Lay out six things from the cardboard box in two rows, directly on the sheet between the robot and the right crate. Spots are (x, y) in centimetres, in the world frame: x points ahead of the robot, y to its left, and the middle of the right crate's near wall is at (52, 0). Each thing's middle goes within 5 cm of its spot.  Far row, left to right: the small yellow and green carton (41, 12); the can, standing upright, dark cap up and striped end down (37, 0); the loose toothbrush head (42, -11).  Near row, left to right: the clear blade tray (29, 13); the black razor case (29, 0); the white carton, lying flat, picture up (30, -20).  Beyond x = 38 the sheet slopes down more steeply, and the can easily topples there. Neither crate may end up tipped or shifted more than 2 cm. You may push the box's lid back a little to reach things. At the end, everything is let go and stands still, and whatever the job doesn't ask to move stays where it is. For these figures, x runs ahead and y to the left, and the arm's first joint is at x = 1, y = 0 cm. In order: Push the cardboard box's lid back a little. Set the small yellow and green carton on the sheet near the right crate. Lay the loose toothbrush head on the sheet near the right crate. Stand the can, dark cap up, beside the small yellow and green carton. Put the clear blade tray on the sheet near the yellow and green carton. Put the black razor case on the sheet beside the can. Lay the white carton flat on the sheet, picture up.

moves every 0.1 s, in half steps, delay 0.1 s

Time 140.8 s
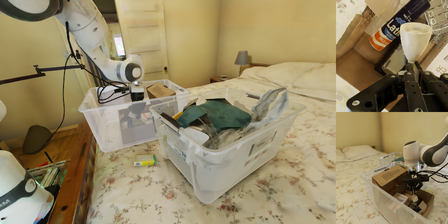C527 R446595427488599492549513586008e418464337

R502504505
R502504505
R502504505
R502504505
R502504505
R504456494502504499493
R507408482501508497493
R510362469498512495493
R509330457496512491493
R505364461494508492493
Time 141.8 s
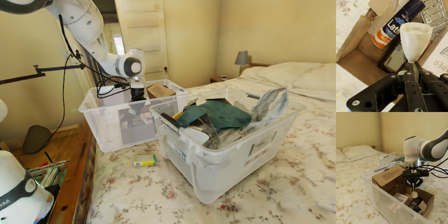C527 R448585426487599494553513584008e414460335

R500366456494508492493
R499368452494510492493
R502358440495512493493
R507346427494514492493
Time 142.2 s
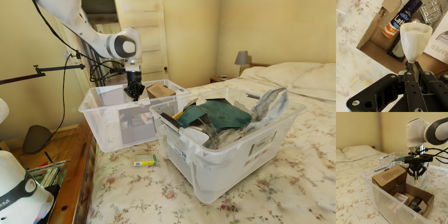C527 R449565422489599493558513581008e401453330

R510350404493516490493
R511362386493516490493
R510398380493516490493
R510430378495514489493
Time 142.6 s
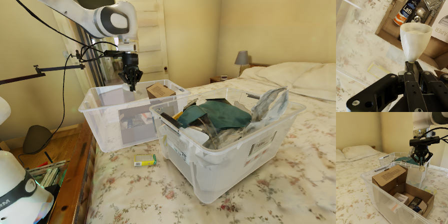C527 R451544411490599492564513576008e385448324

R506458379494512492493
R501478403495510493493
R501488403495510493493
R502496401496510495493
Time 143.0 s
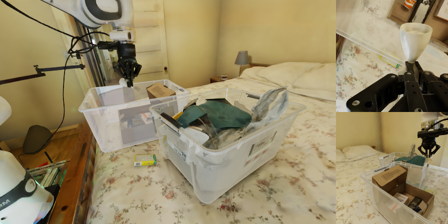C527 R453537397493599490568512572008e373446320

R504498389496510495493
R504498404498508495493
R504502404498510495493
R503506403497510493493
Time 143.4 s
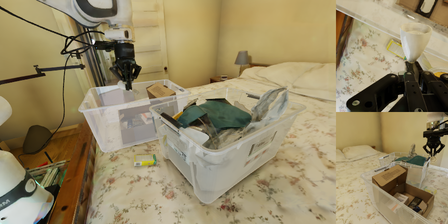C527 R455537386493599489571512570008e367446318

R506512395497510493493
R507512412497508493493
R512518412499508492493
R516524412499508492493
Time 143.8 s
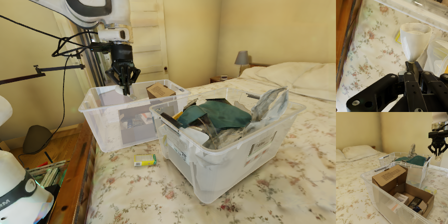C527 R455538372493599488574513566008e360447316

R521532403498510490493
R520528417498508490493
R522534416497508488493
R526538414495508489493
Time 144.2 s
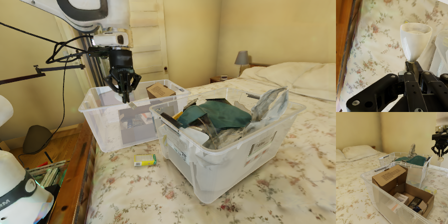C527 R457542361493599489577513563008e357448315

R529546406494508487493
R526538419495506489493
R528544420495506489493
R530550424493508490493
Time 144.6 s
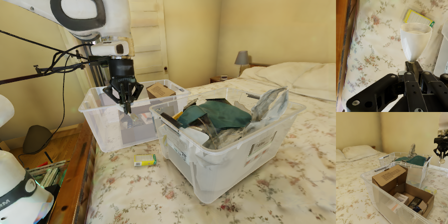C527 R460548351494599489580511559008e356448315

R534558417493508490493
R529552431494506492493
R532558434494506492493
R535566436494506492493
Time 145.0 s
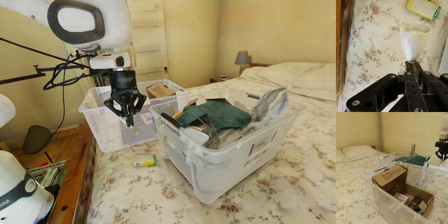C527 R463556342496599488582510556008e358448316

R539574435494508492493
R532564444495506493493
R533568446495508493493
R535570445495508493493
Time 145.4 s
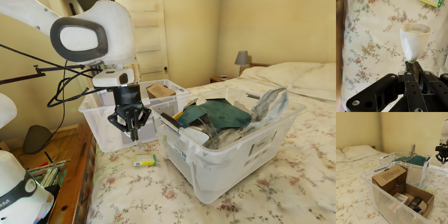C527 R467565334498599487584509553008e363447316

R540576441495510493493
R532566449495508493493
R534568448496510495493
R535572450495510493493
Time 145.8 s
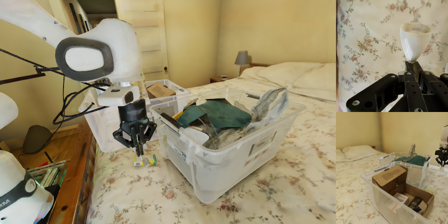C527 R471574327499599486586508550008e372446316

R539578444495510493493
R532568453495508493493
R532572453496510495493
R535574454498510495493
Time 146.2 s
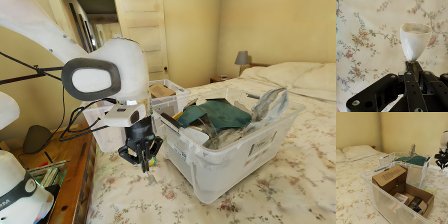C527 R475583319499599484588508547008e383446314

R539578450497510493493
R535566461498508495493
R538572466498508496493
R541578473500508496493
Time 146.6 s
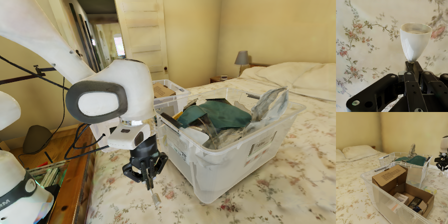C527 R478593312500598483590508543008e394448310

R542582475499506494493
R539584485500504496493
R534580494
R532570503
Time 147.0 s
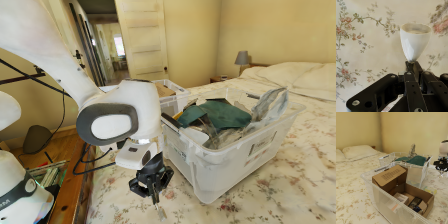C527 R481603308500598482591508541008e405451306

R529558507
R526548510
R525538511
R522530510
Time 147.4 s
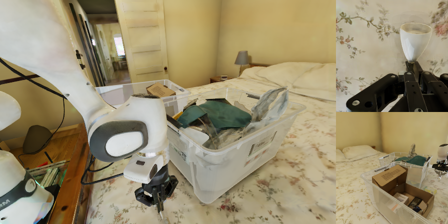C527 R484611307499598482591508541008e414456303

R519526509
R517522510499500494493
R515520509499500494493
R515520509
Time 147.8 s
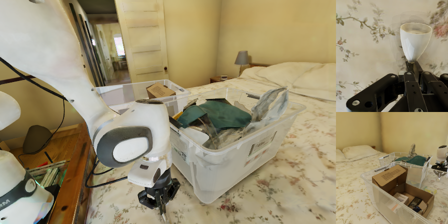C527 R485615307499598482591508540008e418458303

R513516510
R513514510
R511510510502500495525
R511508510502500495525
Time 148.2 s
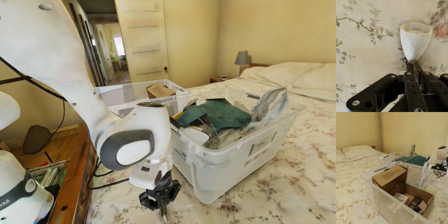C527 R486617307499598482591508540008e420459303

R510504509500500496523
R508504509500500496514
R508504508500500496505
R508504508
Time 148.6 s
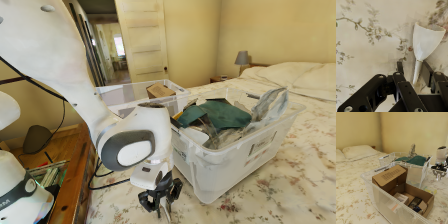C527 R486617308500598482591508540033e420459303

R506504508
R504502505
R503502503
hold
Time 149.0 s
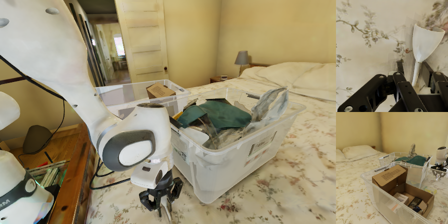C527 R487617309501598482591506540032e421460303

hold
hold
hold
hold
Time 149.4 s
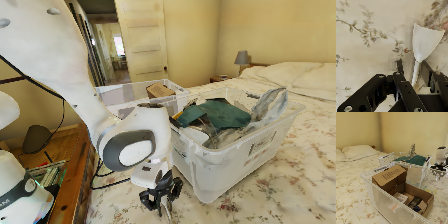C527 R487617309501598482591506540032e421460303

hold
hold
R488462499
R479424498
R466388508
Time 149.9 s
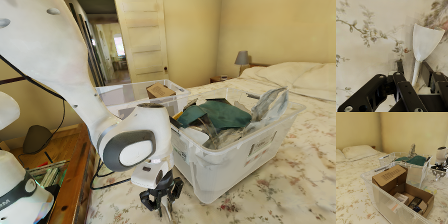C527 R487617309502598482592506540032e420459303

R449360514
R432348530495498504500
R419344544494498507500
R414348558492500508500
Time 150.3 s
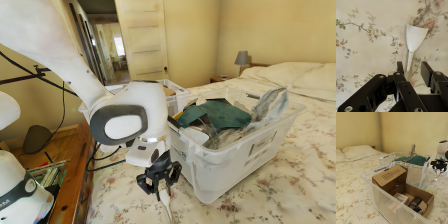C527 R486601313502599484592504539032e406452307

R411354565493500510500
R412358569493500510500
R413362571495498509500
R415364570495498509500
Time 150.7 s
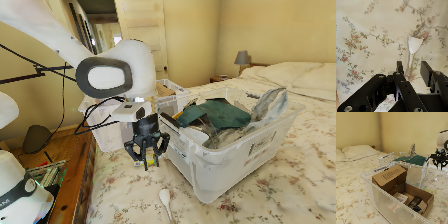C527 R478580324500598481592507537032e384446314

R418366571498500510500
R423368578498500510500
R426372585498500510500
R430382599498502510500
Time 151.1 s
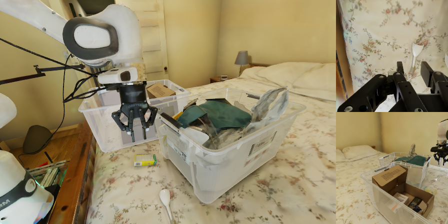C527 R469561336498598479592510537032e367446316

R430394609499504512500
R437416606499504512509
R443436599498504514509
R449450592498504514507
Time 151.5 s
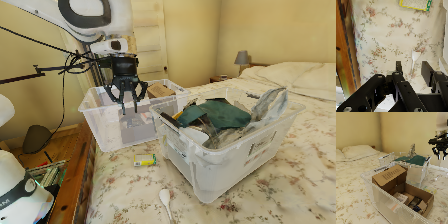C527 R462546351497597477592512537038e359447317

R460468568498504514500
R462478573500504515500
R464482581498506516500
R460482594499506518500
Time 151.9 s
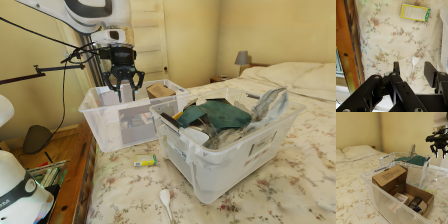C527 R459540361496597475592513536042e360447318

R465484579498504516500
R465488583499504518500
R464490588499504518500
R462490598499504518500
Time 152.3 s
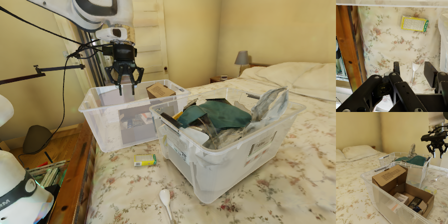C527 R456538372493596474593516534042e366447319

R466492581498504516500
R466492583498502516500
R467492584496502515500
R467490593494502516500
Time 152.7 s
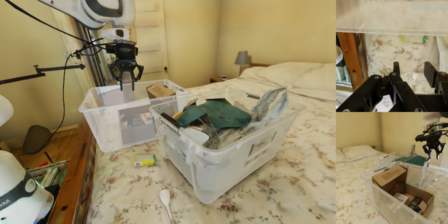C527 R454537383490596475593518533042e372446321

R472492576495502513500
R473494577496502515500
R473494582494502516500
R470492592494502516500
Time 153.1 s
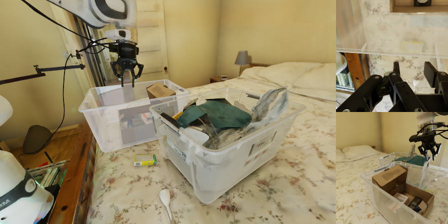C527 R451537396487596474593521531042e383447324

R472492576493502514500
R471502578494502516500
R471510578494502516500
R469516588494502516500
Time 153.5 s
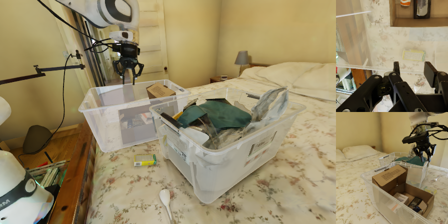C527 R449537407484595473593524530042e394450327

R471512569493500514500
R471526563494500516500
R471540559492502517500
R469554559492502517500
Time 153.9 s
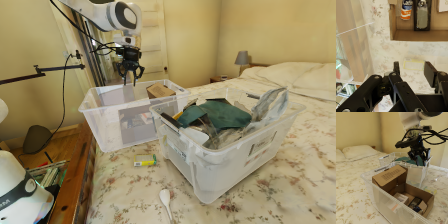C527 R446542418481594472592527528042e404455333

R472540545493502514500
R475552533493500514500
R479558522495500513500
R479570518494500511500
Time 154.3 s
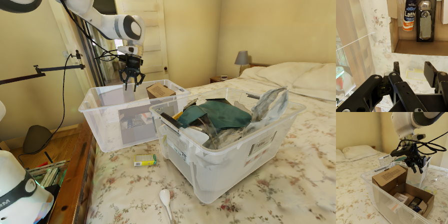C527 R443551424476592469591532526042e412461338

R483554516497500508500
R483562512499502507500
R484568507499502507500
R483578501499502507500
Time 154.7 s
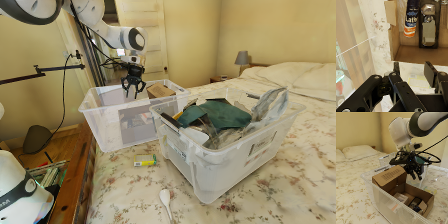C527 R442562425473591467590536524042e417465341

R483564496499500507500
R482568495499500507500
R482572493498500505500
R482576493
